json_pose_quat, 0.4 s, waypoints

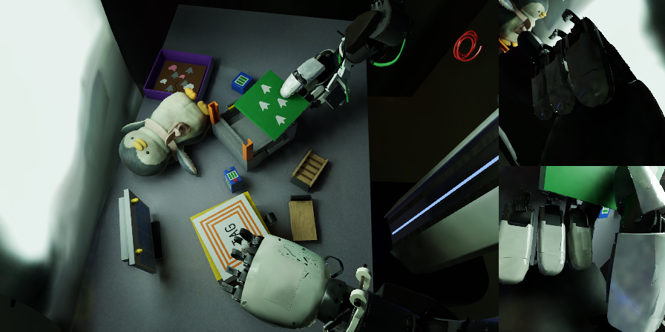R 392 -89 117, 100 5 -6, 4 35 94, 8, tips 42 89 65, 45 56 70, 24 75 5, 38 73 -10, 51 70 -25. L 437 282 188, 8 -74 -67, 93 -19 31, 34, tips 34 -99 75, 37 -39 78, 22 -73 12, 37 -72 -1, 51 -71 -14. Camera 461 380 678, 1 -46 -89, -100 -2 0
{"right": {"position": [0.392, -0.089, 0.117], "rotation": [0.552, 0.401, 0.609, 0.405], "gripper": 0.008, "thumb": [0.042, 0.089, 0.065], "index": [0.045, 0.056, 0.070], "middle": [0.024, 0.075, 0.005], "ring": [0.038, 0.073, -0.010], "little": [0.051, 0.070, -0.025]}, "left": {"position": [0.437, 0.282, 0.188], "rotation": [0.352, 0.743, 0.532, -0.200], "gripper": 0.034, "thumb": [0.034, -0.099, 0.075], "index": [0.037, -0.039, 0.078], "middle": [0.022, -0.073, 0.012], "ring": [0.037, -0.072, -0.001], "little": [0.051, -0.071, -0.014]}}

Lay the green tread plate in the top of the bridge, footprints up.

{"right": {"position": [0.394, -0.099, 0.106], "rotation": [0.530, 0.468, 0.598, 0.379], "gripper": 0.000}, "left": {"position": [0.437, 0.283, 0.189], "gripper": 0.040, "index": [0.037, -0.040, 0.078]}}
